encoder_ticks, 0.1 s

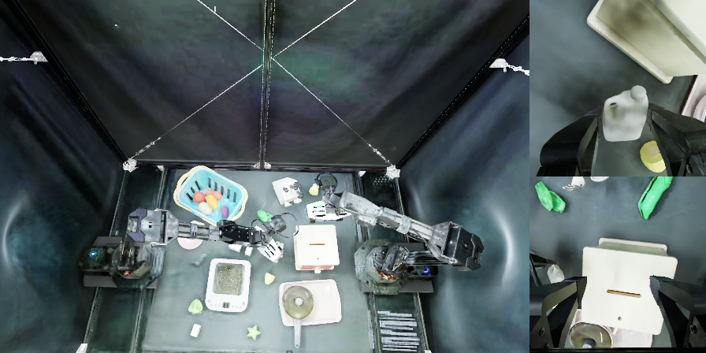R joints -27 -19 26 -2 72 58, 128 -206 220, 11 14 -98, 13 -98 -13, 60. L joints 6 24 11 -1 23 -36, 52 -60 68, 3 -54 -84, -74 -58 35, 39. Camera -223 14 1261, 44 -2 -90, 1 -100 3
1746,1828,2346,2029,2866,2707,60,2118,2317,2168,2036,2305,1635,39

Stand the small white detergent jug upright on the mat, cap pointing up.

1746,1828,2346,2029,2866,2707,60,2107,2301,2227,2088,2172,1690,29
